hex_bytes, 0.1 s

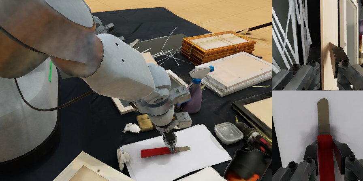R 121 588 477, 27 96 6, 22 0 -98, 23. L -53 569 1085, 67 51 -54, 23 -83 -51, 12. Camera 610, 0 59 81, 100 0 0

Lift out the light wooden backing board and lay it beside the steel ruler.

8057FF7ED80080080073B7D379D7CF81D851809C38
